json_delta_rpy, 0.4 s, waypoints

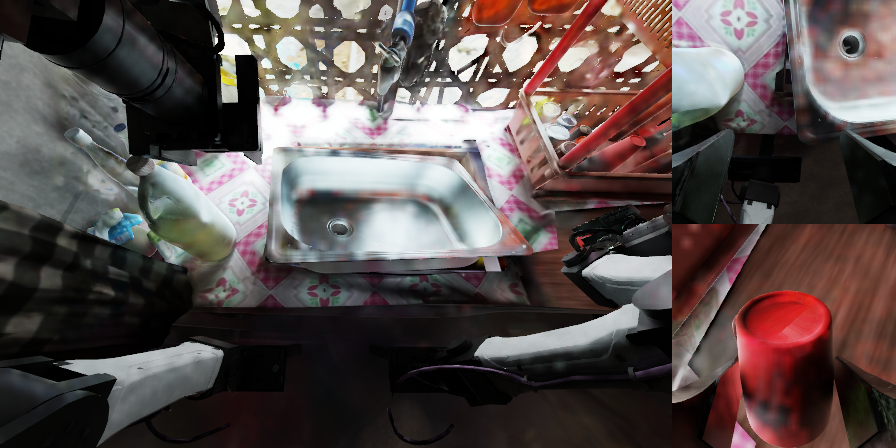R 254 -618 62, 42 -85 -30, -90 -43 -4, 72. L 278 159 310, 48 1 -88, 3 -100 0, 87. Camera 56 7 558, 43 0 -90, 1 -100 1

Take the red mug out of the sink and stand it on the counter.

{"right": {"position": {"x": 8.3, "y": -59.3, "z": 22.5}, "rotation": {"roll": -16.2, "pitch": -7.4, "yaw": 3.7}, "grip": 0.70}, "left": {"position": {"x": -0.1, "y": 0.2, "z": 0.0}}}
